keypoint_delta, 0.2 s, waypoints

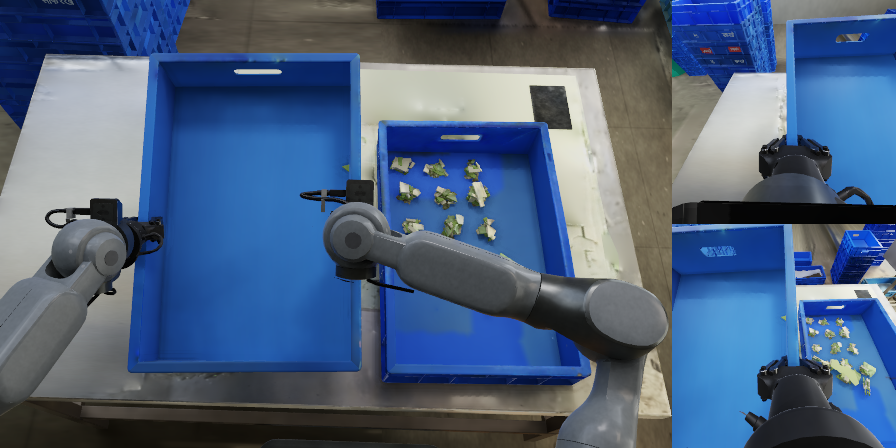R 33 993 495, 0 86 52, 100 1 -1, 14. L -345 994 495, 1 79 62, 100 -1 -1, 17. Camera 1243, 0 90 44, 100 0 0

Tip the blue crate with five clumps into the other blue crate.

R493535510516507487489507487 L492530508480508488513508487
